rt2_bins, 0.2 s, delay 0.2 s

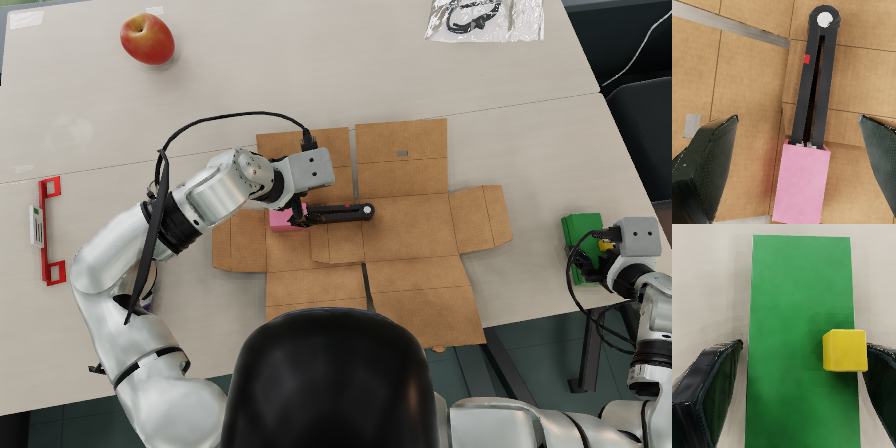R 246 -419 20, 62 1 -78, 3 -100 1, 63. L 313 38 81, 18 -53 -83, -97 -22 -7, 70. Camera 76 3 671, 31 0 -95, 0 -100 0

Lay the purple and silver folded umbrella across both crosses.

0 128 128 128 128 128 129 131 128 139 133 128 116 154 37
